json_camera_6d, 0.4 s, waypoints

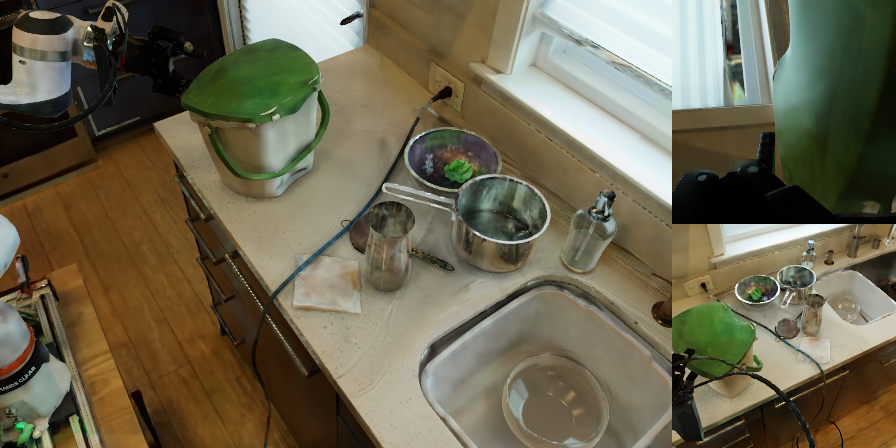R -259 -295 1165, 97 23 4, -18 62 76, 71. Camera 907, -1 -67 -74
{"arm": {"position": [-0.259, -0.295, 1.165], "rotation": [-0.149, 0.750, -0.644, -0.177, 0.621, 0.764], "gripper": 0.071}}

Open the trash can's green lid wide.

{"arm": {"position": [-0.228, -0.348, 1.070], "rotation": [-0.161, 0.794, -0.586, -0.321, 0.519, 0.792], "gripper": 0.070}}
